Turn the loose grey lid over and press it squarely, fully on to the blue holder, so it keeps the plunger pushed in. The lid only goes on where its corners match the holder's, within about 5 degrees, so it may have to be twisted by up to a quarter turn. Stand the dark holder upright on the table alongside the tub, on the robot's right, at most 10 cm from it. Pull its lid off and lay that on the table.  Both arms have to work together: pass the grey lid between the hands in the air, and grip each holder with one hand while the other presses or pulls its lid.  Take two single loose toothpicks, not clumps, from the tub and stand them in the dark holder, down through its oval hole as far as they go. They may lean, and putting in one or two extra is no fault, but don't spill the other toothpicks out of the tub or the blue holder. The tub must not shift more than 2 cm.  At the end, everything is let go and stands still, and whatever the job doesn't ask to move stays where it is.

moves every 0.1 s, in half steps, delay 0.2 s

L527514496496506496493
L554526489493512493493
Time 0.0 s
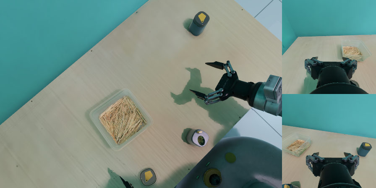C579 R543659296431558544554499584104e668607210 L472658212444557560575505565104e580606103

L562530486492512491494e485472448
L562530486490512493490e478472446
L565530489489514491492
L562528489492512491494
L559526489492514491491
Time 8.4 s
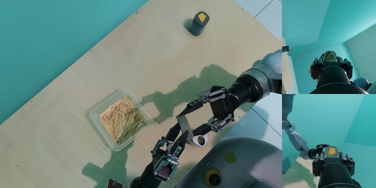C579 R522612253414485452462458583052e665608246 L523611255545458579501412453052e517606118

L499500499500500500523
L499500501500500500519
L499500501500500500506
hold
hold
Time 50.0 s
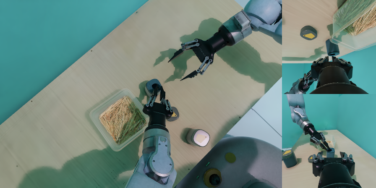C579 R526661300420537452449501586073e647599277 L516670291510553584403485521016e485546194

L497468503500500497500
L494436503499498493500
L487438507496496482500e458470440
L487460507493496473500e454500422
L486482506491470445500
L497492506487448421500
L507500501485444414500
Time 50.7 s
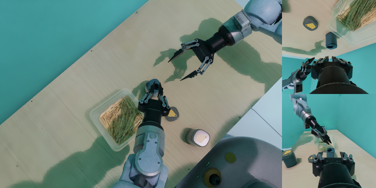C579 R526661300420537452449501586073e647599277 L512659292515555582401510511016e479545183

L507498501485442411500e487572421
L506498500485442411500e495574424
L503498500485442411500
L504498501485442414500
L504498501485442414500
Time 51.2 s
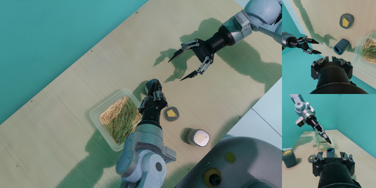C579 R526661300420537452449501586073e647599277 L513659292516555582447575460016e476560165

L504502499484444412500
L506502497485444414500
L501500499484442415500e530568451
L503502497484442412500e534570452
L503500500485442411500
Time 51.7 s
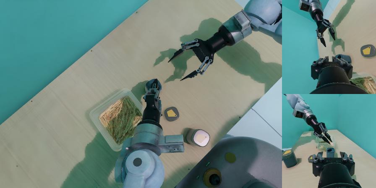C579 R526661300420537452449501586073e647599277 L513659292516555582539573444016e480574154

L501502499484442412500
L500502497482442414500
L503502497484444415500
L485502479485468453500e529534466
L465504456485492490500e502500465
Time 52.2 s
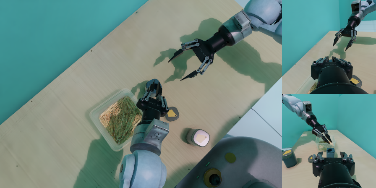C579 R526661300420537452449501586073e647599277 L512659292516555582597506477016e487586145

L454500453484498501500
L457500453483500503500
L459496453484502504500
L458498454486502503500
L459502453484502501496
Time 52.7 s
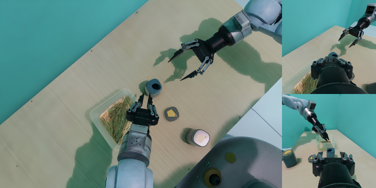C579 R526661300420537452449501586073e647599277 L501660281514566574598501481016e487586138

L458502449483502503500
L458500452484500504500
L459502453484500504500
L459504450483502503500e475454491
L459502453483502503500e475452494
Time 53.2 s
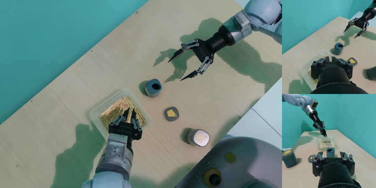C579 R526661300420537452449501586073e647599277 L491661268512576564598500480012e482578134

L459520456480500505500
L471534462479500504500
L480534469483502503500
L489530483489502503500e486478525
L494534489489500503500e486476531
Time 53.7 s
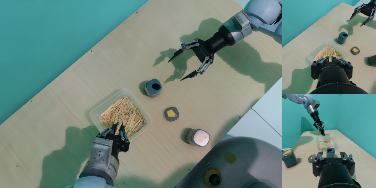C579 R526661300420537452449501586073e647599277 L482666258511586551598500479012e479571135

L499532493489500503500
L500524494491500503500
L499520493493500501500
L500518494494500500500e490478524
L500516494494500500500e487472527
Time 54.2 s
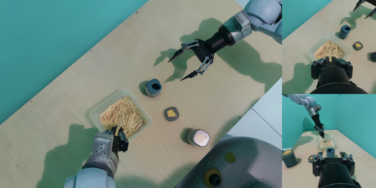C579 R526661300420537452449501586073e647599277 L481673256509589544598500480012e477568140

L496514496494502503500
L497516497494502503500
L500512497
L500506497e493482513
L500502497e493482510
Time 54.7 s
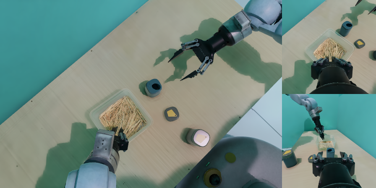C579 R526661300420537452449501586073e647599277 L481676255509591540598500479012e475565144

hold
hold
hold
hold
hold
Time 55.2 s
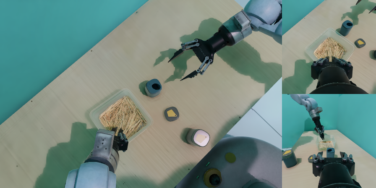C579 R526661300420537452449501586073e647599277 L481676255508591540598500479012e475564146

L503516506
L504526510
L503530509
L497520503e497488523
L497516503500498500500e494482525
L494512506
L497514506
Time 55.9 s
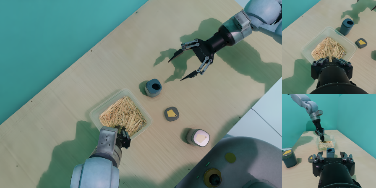C579 R526661300420537452449501586073e647599277 L482682257509591540598500479012e475565150

L497514506
L499510501e497488520
L499510499e496484521
L494512500
L494508500
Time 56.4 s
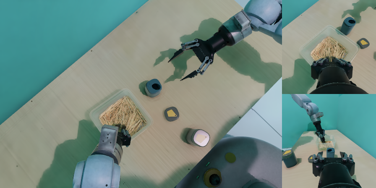C579 R526661300420537452449501586073e647599277 L482685258509591540598500479012e475563154

L496504499
L497504497
L497504497
L499504496499498499488
L499504496499498499488
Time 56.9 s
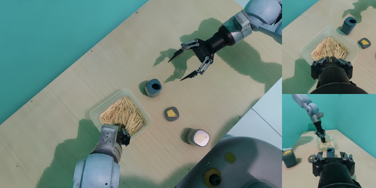C579 R526661300420537452449501586073e647599277 L482685259508591540598500479012e475562155

L500502497500498500494
hold
hold
hold
hold
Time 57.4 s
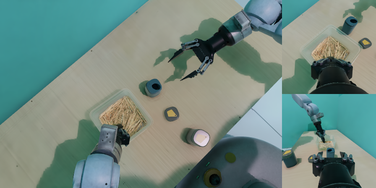C579 R526661300420537452449501586073e647599277 L481685259508591541598500480000e474562154

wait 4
L500472500
L500442500503500500500
L496408510517502497500
L497394511527502496500
L510406518530500496500
L527418533530500496500
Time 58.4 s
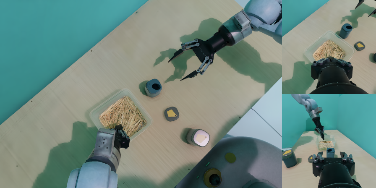C579 R526661300420537452449501586073e647599277 L481671258510587548598499481000e473558148

L543446547526502495500e500498486
L549472553521502496500
L546486547517502497500
L549490547516500496500
L546488553517500497500
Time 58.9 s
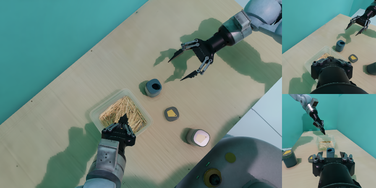C579 R526661300420537452449501586073e647599277 L490659268513575565598500480000e473557141

L553490554516502496500
L550490554517502497500e515542519
L546490556517500497500e517546517
L542492548514498497500
L525494534510500499500
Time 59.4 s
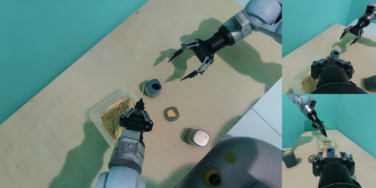C579 R526661300420537452449501586073e647599277 L503657280515565575598500480000e475564146

L521494527508500500500
L517494528508500500500
L522494528510502499500
L514494523507500499500
L511496517506500500500
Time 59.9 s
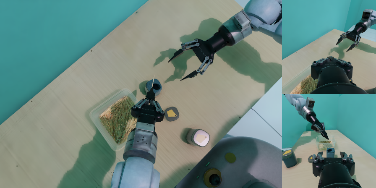C579 R526661300420537452449501586073e647599277 L509656288516558580598500480000e477570150

L511494517
L508496517504500501500
L506494517506500500500
L507494516e508516503
L506496511e507514501
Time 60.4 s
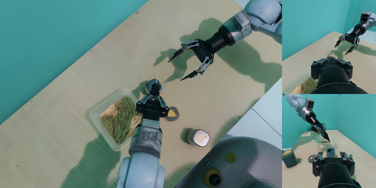C579 R526661300420537452449501586073e647599277 L512656291516556581598500480000e478572152

L506496509510524535500
L503496506516550574500
L499496504518558586500
L496496504518556586500
L497496503516558588500e490458532
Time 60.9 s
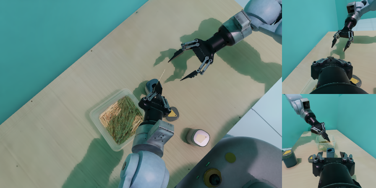C579 R526661300420537452449501586073e647599277 L514656292516555582580542456000e477568156

L499496501516558588500e491460534
L497496503518558586500
L500498503516558588500
L497498503516558588500
L497496503516558588500
